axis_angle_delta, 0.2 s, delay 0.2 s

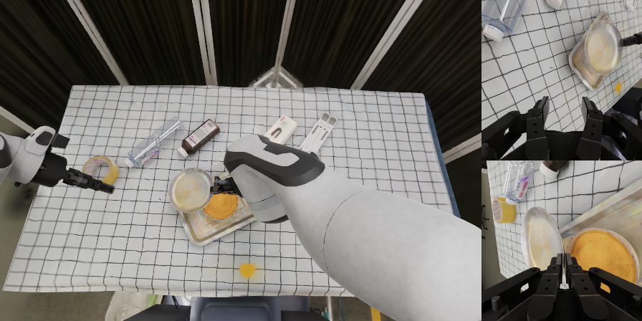R 432 72 120, 2 69 -72, 0 -72 -69, 4. L 407 363 190, -7 -60 -80, -28 -76 59, 43. Camera 235 3 863, 37 0 -93, 4 -100 1

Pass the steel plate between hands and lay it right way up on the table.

right position: 0.8 7.5 0.2; rotation: 0.75 0.33 0.57 1.5; gripper: 0.0
left position: 1.2 1.2 -1.5; rotation: -0.41 0.40 0.82 9.8; gripper: 3.7
